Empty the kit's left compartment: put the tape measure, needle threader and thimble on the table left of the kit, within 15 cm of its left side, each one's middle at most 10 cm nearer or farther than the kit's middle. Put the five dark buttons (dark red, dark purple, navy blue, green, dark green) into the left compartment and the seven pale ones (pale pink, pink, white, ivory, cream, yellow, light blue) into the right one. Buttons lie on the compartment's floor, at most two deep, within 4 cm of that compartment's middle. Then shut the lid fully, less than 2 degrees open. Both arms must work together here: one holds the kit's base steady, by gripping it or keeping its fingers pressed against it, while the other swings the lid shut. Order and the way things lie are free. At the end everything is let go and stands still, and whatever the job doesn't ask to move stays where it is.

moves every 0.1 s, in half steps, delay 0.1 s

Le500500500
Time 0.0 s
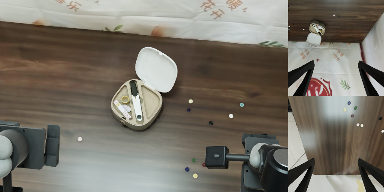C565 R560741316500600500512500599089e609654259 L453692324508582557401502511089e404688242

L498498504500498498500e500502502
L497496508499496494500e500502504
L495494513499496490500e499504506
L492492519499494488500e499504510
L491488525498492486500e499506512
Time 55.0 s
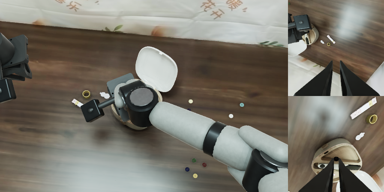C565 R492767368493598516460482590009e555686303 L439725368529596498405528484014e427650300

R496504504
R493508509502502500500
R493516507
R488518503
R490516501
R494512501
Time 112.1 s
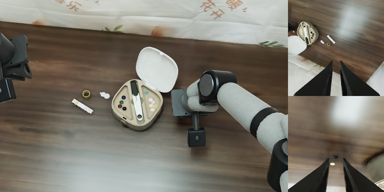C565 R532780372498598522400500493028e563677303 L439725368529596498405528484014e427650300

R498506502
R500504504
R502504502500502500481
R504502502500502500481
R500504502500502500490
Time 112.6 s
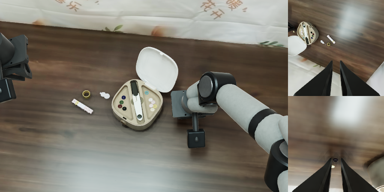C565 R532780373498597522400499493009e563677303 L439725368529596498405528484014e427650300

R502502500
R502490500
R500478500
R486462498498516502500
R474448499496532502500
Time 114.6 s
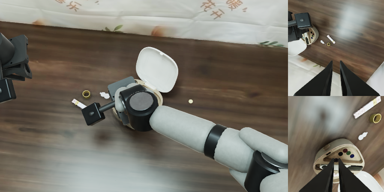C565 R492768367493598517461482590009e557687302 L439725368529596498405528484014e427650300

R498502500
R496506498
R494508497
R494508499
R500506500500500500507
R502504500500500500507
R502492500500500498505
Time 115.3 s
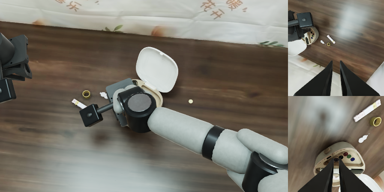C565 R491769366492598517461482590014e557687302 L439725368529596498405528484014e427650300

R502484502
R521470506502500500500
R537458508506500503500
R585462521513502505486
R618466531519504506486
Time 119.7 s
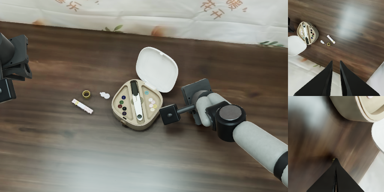C565 R536780379481587545467451581000e582692290 L439725368529596498405528484014e427650300

R536504484
R533502486
R529502489
R519492492
R511482495
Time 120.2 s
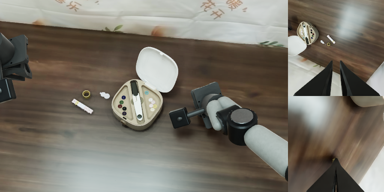C565 R541780377481587545467451581000e586690288 L439725368529596498405528484014e427650300

R508478497
R502474502
R503462508494500497500
R503452508489500493500
R503458510464500482528
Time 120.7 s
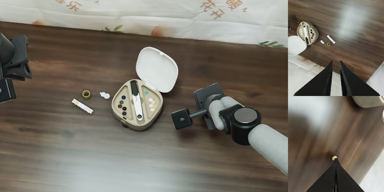C565 R542776375483590539466457584000e585687289 L439725368529596498405528484014e427650300

R501474508439500473528
R490484515445498478522
R474486517462496486500
R479500506481496494500
R490504503
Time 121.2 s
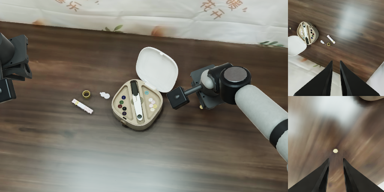C565 R542775375500600500462500593028e574683299 L439725368529596498405528484014e427650300

R497498506
R503494508
R497492508
R497490508
R497490508
R497492506
R498494504
R498496504
R498496504
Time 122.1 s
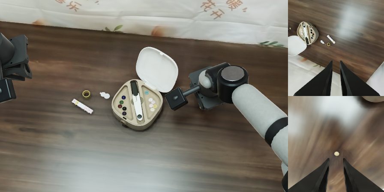C565 R543776375500600500462500593028e572683299 L439725368529596498405528484014e427650300

hold
hold
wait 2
R498508498
R496516496
R495526494
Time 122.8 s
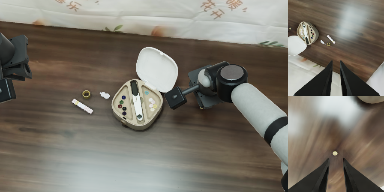C565 R542775376500600501461499592028e571684300 L439725368529596498405528484014e427650300

R499534492
R501528492
R501518494
R502510496
R502510498
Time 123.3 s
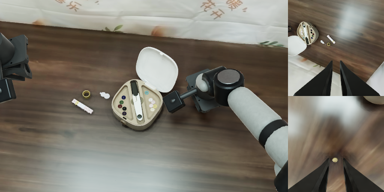C565 R541780375499600501461499592028e569686300 L439725368529596498405528484014e427650300

R504510496500502498480
R504506496500502498480
R502502496500502500491
R502502496
R502478496
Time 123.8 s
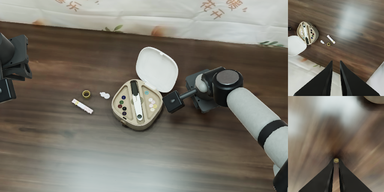C565 R541780375500600501461499592009e570685300 L439725368529596498405528484014e427650300

R506456495
R500430496502500496500
R496418496504502496500
R460436488507502493500
R436456487513502489500
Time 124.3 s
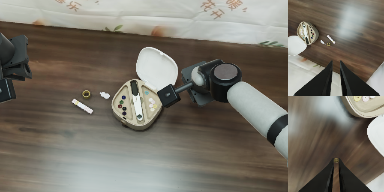C565 R537765375502600506462495592009e572680300 L439725368529596498405528484014e427650300

R406488490515498486500
R385506501517496486500
R387516516517496488500
R400526523517498490500
R434524519511500493500
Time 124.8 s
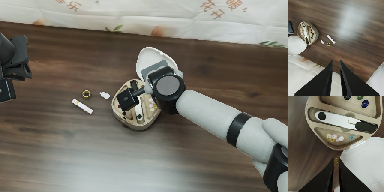C565 R513765377513597521459486590009e561680303 L439725368529596498405528484014e427650300

R455520511506500495500
R483510506
R498506500
R504504498
R506506497
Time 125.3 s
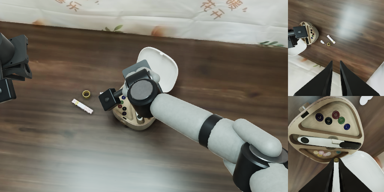C565 R506767379515596524459484590009e551683304 L439725368529596498405528484014e427650300

R508506497
R508506497
R504504500
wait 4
R500502500
R500506498
R502508498
R502508500
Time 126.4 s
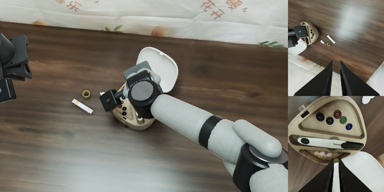C565 R507768378515596523459485590009e551683304 L439725368529596498405528484014e427650300

R502504502500500498507
R500502500500500498507
R494480499500498500505 L517500494504510504500
R492462499 L535502488511518507500
R502430504497504512500 L572528476523534512500e474472461
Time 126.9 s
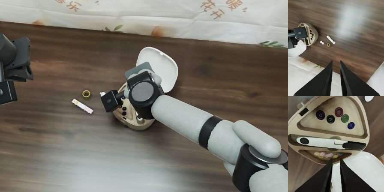C565 R506766378515596524459485590015e555682304 L442727366526597499404526491014e425650298

R521408510497512525500 L595546471534544516500e473476459
R549402521497524543500 L614576459540552516500
R563410523498530555500 L620596461544554513500
R567444523500532556485 L615616449539550508516
R560478512500530554485 L615622449537546504516
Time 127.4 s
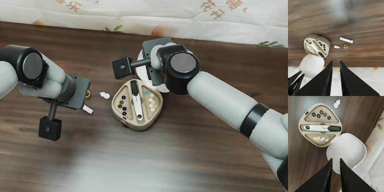C565 R514743384481595524486473595004e571679301 L471746358520595525409509540021e421651293

R534504498498518536500 L593602468530536501509
R517510494498510518500 L582588479524528497500
R496500496501502508500 L547556493512514497500
R490492499 L524534499
R494492501 L503514506
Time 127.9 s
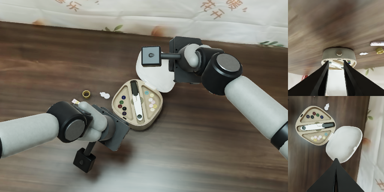C565 R519745383467591526500473596000e580684295 L487765353527590535418502558029e422663296

R496494500 L498504504
R496494500
R496494500
R496494500
hold
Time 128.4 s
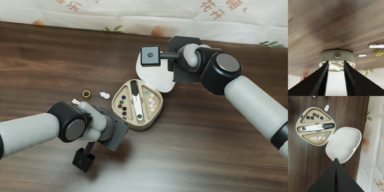C565 R519744383467591526499473596000e580683295 L486765354526590536418501557029e423664296

hold
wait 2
R521502510 L502508504
R542504519 L504518504
R555518540 L505532508
R556536554 L506538513
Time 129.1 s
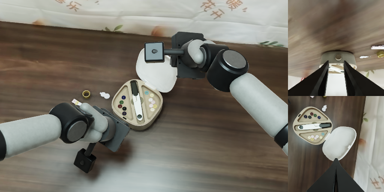C565 R525744388466590527499471596000e578683297 L487769354526590536418501558029e424667297

R509538561 L508538517
R454532559 L510536517
R437518535496494502500 L512522517
R449506516498496502500 L510510515
R481500506 L507502513502502500500
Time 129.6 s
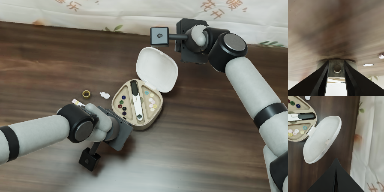C565 R521750400465590526499472596000e567684303 L489776358526590536418501558029e428673300

R502506502 L501500512
R504508498 L499500506500500502478
R504508498 L498498504500498500478
R504508498 L498498504500498500490
R502508498 L498498504500500500495
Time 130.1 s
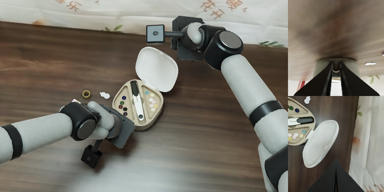C565 R522750401466590526500472596000e565684303 L490776359527589536419500558014e429673301

R502506498 L500502502500500500495
L502508500500498500495
L502508500
L500508496
L500506496
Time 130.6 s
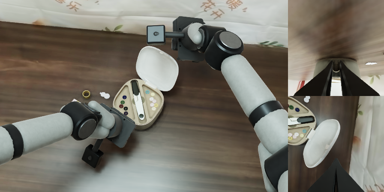C565 R522750401466590526500472596000e565684303 L490776359527589536419501558014e429674301

L498506496
L498506496
L497506494
L498506496
L498506496
R498502496 L498508496
R495502492 L497508494
R490504485 L497510494
R486502479 L498510496
R487498469 L498508496
R484490464 L497508494
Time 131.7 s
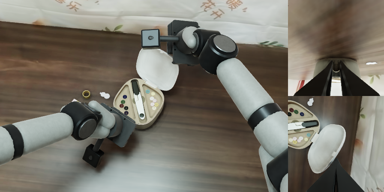C565 R518749396467590527499471596000e568684302 L490776360527589537418501558014e429674301

R479490456494500501500 L497508494
R476494450492498501500 L495508494
R470502443484496502500 L495508494
R467508437476496503500 L495508494
R467516439472496503500 L497508494
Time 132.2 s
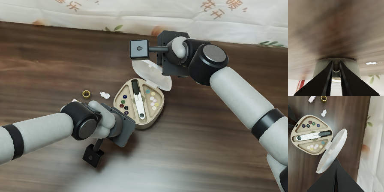C565 R511749384465593515498483599000e570685300 L490776360527589537418501558014e429674301

R463520440472494503500 L497508494
R464534446470494505500 L495508494
R464544450468494505500 L495508494
R476552460470494505500 L495508494
R481550470472494505500 L495508494
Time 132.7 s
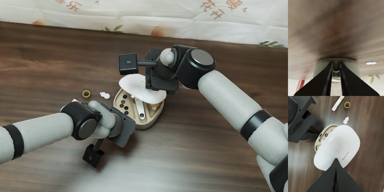C565 R504759372463592491493508599000e566687301 L490776360527589537418501558014e429674301

R487540477482496504500 L495508494
R490532481490498503500 L497508494
R492530481 L495508494
R491534477 L495508494
R491538475 L495508494
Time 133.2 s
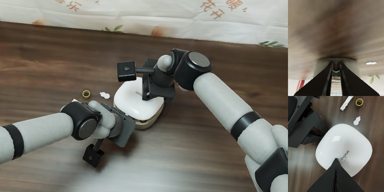C565 R503764370461591485493513599000e562689302 L490776360527589537418501558014e429674301

R493538473 L495508494
R495532476 L495508494
R498524480 L495508494
R496524480 L497508494
R496524480 L495508494
